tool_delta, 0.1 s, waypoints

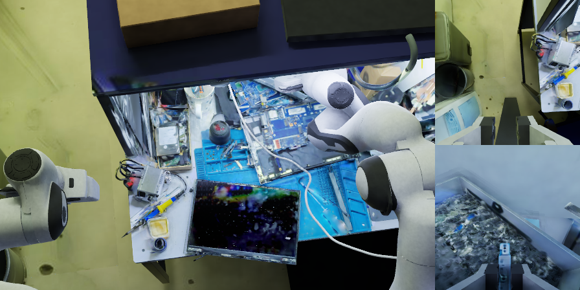R 253 1456 740, -20 77 61, 96 4 26, 10. L -371 1245 300, -3 100 0, 100 3 7, 19. Camera 1548, 0 94 33, 100 0 0

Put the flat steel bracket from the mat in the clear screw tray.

R507504501499500499513 L500500499500500500502
